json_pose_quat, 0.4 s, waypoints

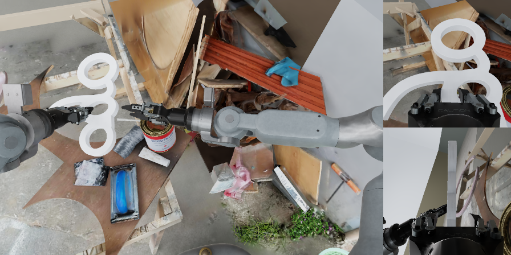R 532 172 216, 38 92 -9, 20 -17 -96, 60. L 573 298 206, 65 -28 -71, -28 -95 12, 35. Camera 127 70 798, 48 -10 -87, -20 -98 0
{"right": {"position": [0.532, 0.172, 0.216], "rotation": [0.641, -0.736, 0.049, -0.215], "gripper": 0.060}, "left": {"position": [0.573, 0.298, 0.206], "rotation": [0.107, 0.917, -0.110, 0.367], "gripper": 0.035}}

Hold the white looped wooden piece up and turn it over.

{"right": {"position": [0.556, 0.233, 0.213], "rotation": [0.642, -0.734, 0.047, -0.217]}, "left": {"gripper": 0.000}}
